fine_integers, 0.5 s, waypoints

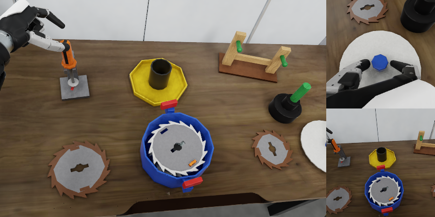R 331 -493 36, 18 61 -77, 96 -29 0, 40, tips -5 110 185, -5 170 180, -14 122 115, -33 124 111, -52 127 109. L 600 272 226, 17 -82 -55, 98 15 9, 52, tips 9 105 184, 8 176 179, 17 124 114, 36 124 110, 55 128 108. Camera 84 181 724, 50 -20 -84, -16 -98 14
33089,-49292,3581,-21070,-15670,-7523,3995,-545,11033,18510,-467,16990,17996,-1413,12207,11472,-3328,12386,11109,-5212,12729,10870,60050,27244,22621,15028,16660,-7094,5155,943,10509,18388,785,17585,17861,1716,12369,11441,3558,12412,11024,5498,12793,10799

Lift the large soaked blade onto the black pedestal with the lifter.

33263,-49191,7373,-21077,-15615,-7434,4993,-546,10931,18534,-467,16990,17996,-1412,12208,11467,-3328,12386,11109,-5212,12728,10870,59730,27007,18655,12170,18783,-5507,5005,942,10469,18395,786,17609,17865,1716,12369,11441,3558,12412,11024,5497,12793,10796
